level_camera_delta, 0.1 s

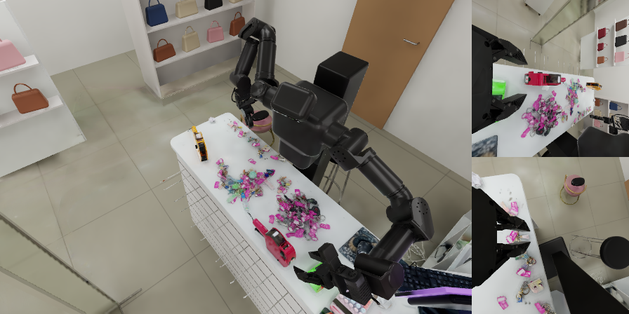R 89 1120 1237, 16 98 7, 40 1 -92, 28. L 259 1040 378, -44 71 55, 78 0 62, 79. Camera 1177, 0 75 66, 100 0 0

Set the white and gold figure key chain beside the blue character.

R500500500500500500504 L500500500500500500501
